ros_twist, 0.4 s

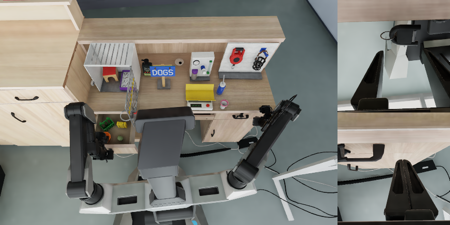R 336 -585 -41, 71 -7 -70, -9 -100 0, 0. L 184 316 -51, 9 -2 -100, -10 -100 1, 45. Camera -109 -16 997, 46 -3 -89, -10 -100 -2

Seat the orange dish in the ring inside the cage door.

right_twist: {linear: {x: 0.000, y: 0.000, z: 0.000}, angular: {x: 0.00, y: 0.00, z: 0.00}}
right_gripper: {position: 0.000}
left_twist: {linear: {x: 0.000, y: 0.000, z: -0.002}, angular: {x: 0.01, y: 0.01, z: -0.01}}
left_gripper: {position: 0.050}
